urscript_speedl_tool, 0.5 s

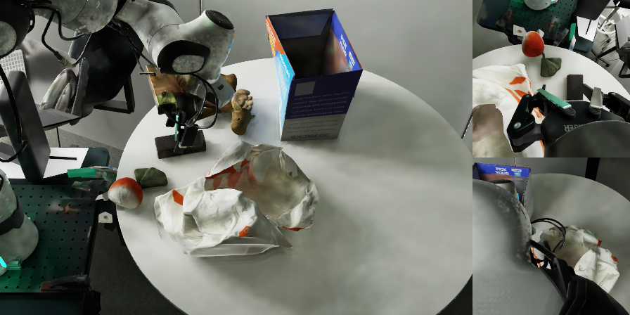R -144 1085 994, -33 94 -12, -29 2 96, 88. Camera 1179, 0 76 65, 100 -1 0

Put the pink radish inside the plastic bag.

speedl(in_tool([0.085, -0.097, 0.022, 0.04, 0.40, -0.09]), a=5)
rq_move(1)
